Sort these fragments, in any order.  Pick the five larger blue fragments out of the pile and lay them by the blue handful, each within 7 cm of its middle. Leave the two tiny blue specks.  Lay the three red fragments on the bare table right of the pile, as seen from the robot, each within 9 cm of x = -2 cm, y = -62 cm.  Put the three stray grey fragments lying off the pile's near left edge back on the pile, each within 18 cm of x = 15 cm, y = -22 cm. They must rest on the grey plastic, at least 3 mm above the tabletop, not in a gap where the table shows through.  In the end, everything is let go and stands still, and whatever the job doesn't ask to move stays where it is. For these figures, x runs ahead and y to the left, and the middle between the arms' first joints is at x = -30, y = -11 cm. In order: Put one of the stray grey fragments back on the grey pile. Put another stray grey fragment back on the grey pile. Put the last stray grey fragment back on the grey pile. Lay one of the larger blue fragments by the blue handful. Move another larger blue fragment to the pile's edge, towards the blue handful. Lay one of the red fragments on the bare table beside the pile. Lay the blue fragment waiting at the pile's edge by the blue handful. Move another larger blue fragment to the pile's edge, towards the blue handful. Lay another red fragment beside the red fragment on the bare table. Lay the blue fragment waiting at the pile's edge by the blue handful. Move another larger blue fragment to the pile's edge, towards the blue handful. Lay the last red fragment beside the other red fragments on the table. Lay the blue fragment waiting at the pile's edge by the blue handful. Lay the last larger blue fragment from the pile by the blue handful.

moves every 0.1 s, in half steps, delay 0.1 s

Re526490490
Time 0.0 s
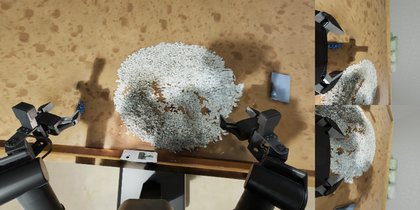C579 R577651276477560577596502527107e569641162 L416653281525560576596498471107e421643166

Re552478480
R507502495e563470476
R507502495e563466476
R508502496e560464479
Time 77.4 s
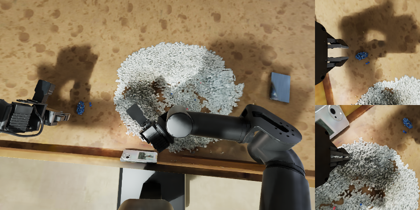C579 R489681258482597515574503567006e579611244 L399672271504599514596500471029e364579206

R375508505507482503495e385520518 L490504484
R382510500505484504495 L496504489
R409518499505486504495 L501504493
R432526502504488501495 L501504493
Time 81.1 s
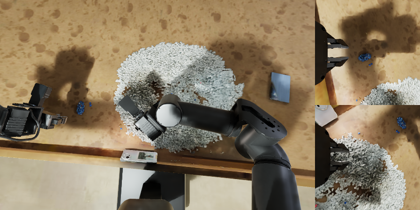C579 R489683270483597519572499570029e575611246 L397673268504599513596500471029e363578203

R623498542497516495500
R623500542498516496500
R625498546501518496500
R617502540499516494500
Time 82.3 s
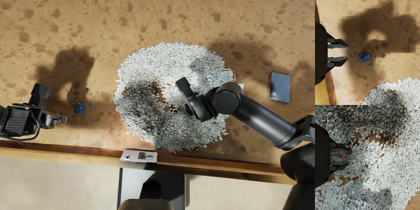C579 R539687284494598519586495552029e601604232 L397673268504599513596500471029e363578203

hold
R502504497498502499491
R505508494498502499491
R505510494498502499494
R505510494
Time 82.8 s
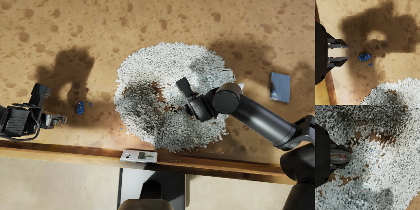C579 R540688284495598518586495551022e601604232 L397673268504599513596500471029e363578203

R504508495
R504506495
R504506495
R504508495
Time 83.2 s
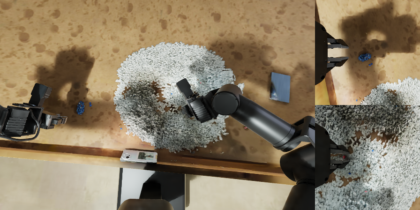C579 R540689283495598518586495550021e601605232 L397673268504599513596500471029e363578203

R501508496
R500500500
hold
hold
hold
hold
R500502500
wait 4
R500502500502500497500
R500502500505502494500
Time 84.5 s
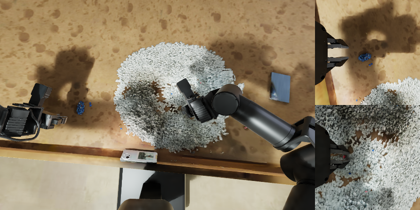C579 R541689283496598518586495550021e602605232 L397673268504599513596500471029e363578203

R500502497504500495479
R497502495500500500479
R500502497500500500488
R500504497500500500488
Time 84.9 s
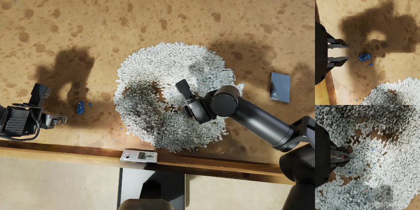C579 R541689284498598520586492550013e602605231 L397673268504599513596500471029e363578203

R500504497500500500488
R500502497
R500502497
R500504497
R500504497
R500502497
R500502497
R500504497
R500504497
R504488495497502500490 L507514501500502500500
R507472495497506500490 L513530500500506500500
R540462488499510502490 L551532494497514500500
R570462479500512503490 L584526491496518502500
R600476467499518502490 L617516491494524501500
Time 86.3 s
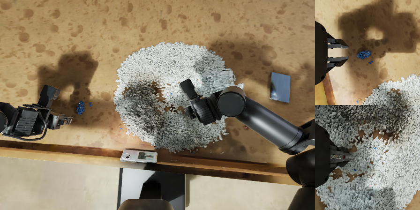C579 R546684281498598518589493545013e606602228 L403677268503599512594501466029e364581207

R611486458496520502490 L627512492493528502500
R617494456496520502490 L633506494496528502500
R616494457496520502490 L633504494497528500500
R617498453496520502490e541458420 L631506492494528501500e562568573
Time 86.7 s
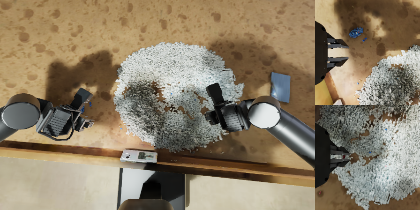C579 R568682273498599516594496533013e618593214 L427680266503600508586502449029e371592220

R619498454497520500490e533456424 L631506492494528501500e574568574
R617504450494520501490 L624510492496524499500
R617504453494518501490 L611512489497522500500
R609506459496518499490 L580522487497520500500
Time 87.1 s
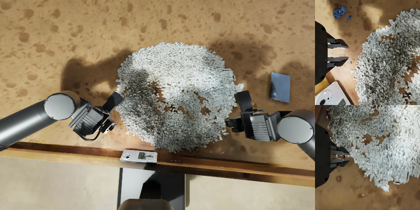C579 R592682264498599513598499520013e625584199 L452681263502600504576501434029e385603234

R600510462496518499490 L554532484497516500500
R575518467497514500490 L520530488498510503500
R561524475497512500490 L501526486499508502500
R531528484497508500490 L495514493
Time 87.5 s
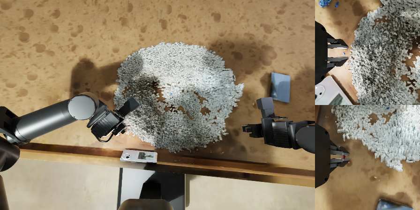C579 R610684257499599511600500509013e626577193 L461687261502600502568500427029e393608239

R515526491 L499504494
R500516497
R497506498
hold
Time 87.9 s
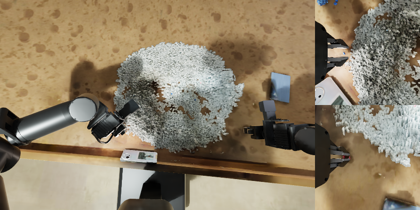C579 R613688256500599510600500506013e626578193 L460688260501600502568500426029e393609238

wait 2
L500502500498498499492
L500508497498498499492
L497510495499500502494
L495510493
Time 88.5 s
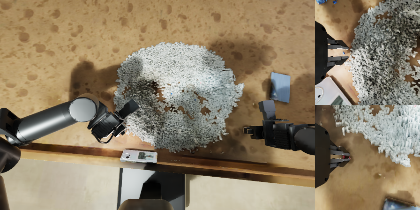C579 R613689256499599510600500506012e626578193 L461689260502600501568500427022e393609238

L497506495
L498508493
L497508495
L497508495e496492502
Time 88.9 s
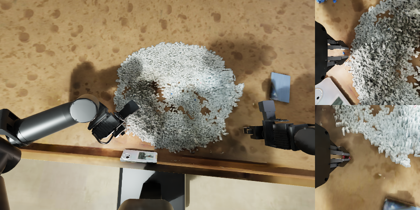C579 R613689256499599510600500506012e626578193 L460690259501600501568500427022e392609238

L497508495e495490503
L493506497
L493508497
L493508497
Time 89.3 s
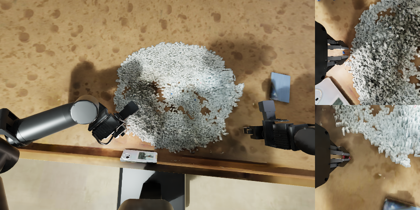C579 R612689256499599510600500506012e626578193 L460691258502600501568500427022e392608238

L500500500
hold
hold
hold
